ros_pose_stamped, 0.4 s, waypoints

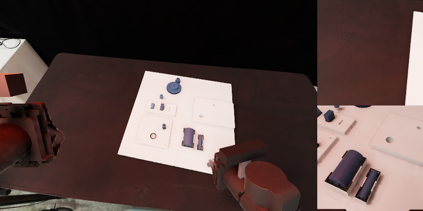R 323 -130 46, 79 21 -58, 25 -97 -1, 13. L 335 254 213, 74 3 -67, 3 -100 -1, 23. Camera 225 38 528, 53 0 -85, 1 -100 1
right_pose: {position: {x: 0.3234, y: -0.1296, z: 0.0463}, orientation: {x: -0.882, y: -0.109, z: -0.454, w: 0.060}}
right_gripper: {position: 0.0132}
left_pose: {position: {x: 0.3352, y: 0.2536, z: 0.2132}, orientation: {x: -0.914, y: -0.012, z: -0.404, w: 0.009}}
left_gripper: {position: 0.0233}

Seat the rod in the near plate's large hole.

right_pose: {position: {x: 0.3285, y: -0.1273, z: 0.0753}, orientation: {x: -0.862, y: -0.102, z: -0.491, w: 0.073}}
right_gripper: {position: 0.0000}
left_pose: {position: {x: 0.3353, y: 0.2536, z: 0.2129}, orientation: {x: -0.915, y: -0.012, z: -0.404, w: 0.009}}
left_gripper: {position: 0.0234}
